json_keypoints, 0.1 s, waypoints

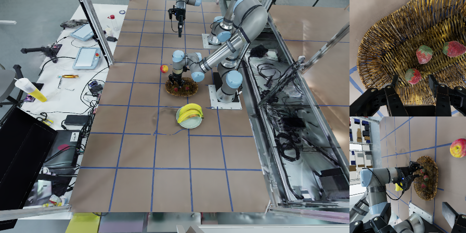R 395 33 327, 0 82 -58, 0 -58 -82, 88. L 410 310 55, 0 0 -100, -87 50 0, 58. Camera 454 1131 1030, -3 -48 -88, -100 -1 4
{"right": {"points": [395.8, -64.5, 396.0, 395.2, 64.5, 370.5, 395.3, 2.3, 282.7]}, "left": {"points": [410.4, 309.9, 174.9, 376.6, 328.9, 55.0, 443.8, 290.3, 54.9]}}

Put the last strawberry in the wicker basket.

{"right": {"points": [395.2, -64.6, 407.4, 394.8, 64.5, 382.0, 395.6, 2.3, 294.1]}, "left": {"points": [411.1, 310.7, 192.2, 364.5, 337.3, 72.1, 457.9, 283.8, 72.2]}}
